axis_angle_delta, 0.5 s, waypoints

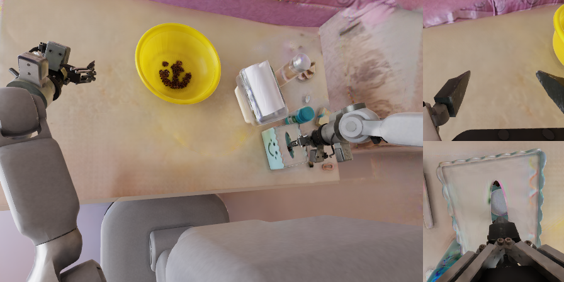R 277 -402 89, 0 0 -100, -16 99 0, 2. L 532 321 133, 77 -25 -59, -31 -95 1, 88. Camera 151 200 850, 17 -34 -92, -7 -94 33

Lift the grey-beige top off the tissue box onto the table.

right position: 0.0 -0.1 -0.7; rotation: 0.03 0.40 -0.92 0.1; gripper: 3.5
